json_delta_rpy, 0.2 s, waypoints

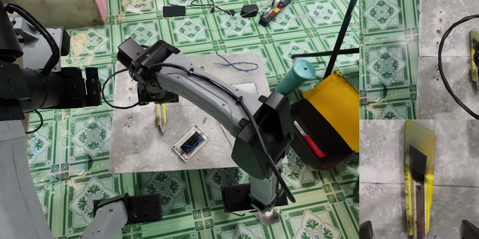R 328 80 92, 13 1 -99, 1 -100 -1, 68. L 277 248 297, 46 0 -89, -2 -100 -1, 97. Camera 79 64 668, 29 -7 -95, -10 -99 4

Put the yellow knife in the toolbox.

{"right": {"position": {"x": 3.1, "y": 0.0, "z": -40.7}, "rotation": {"roll": 0.4, "pitch": -0.4, "yaw": 0.6}, "grip": 0.70}, "left": {"position": {"x": -0.1, "y": 0.7, "z": -0.1}, "rotation": {"roll": -0.1, "pitch": 0.1, "yaw": 0.1}, "grip": 1.00}}
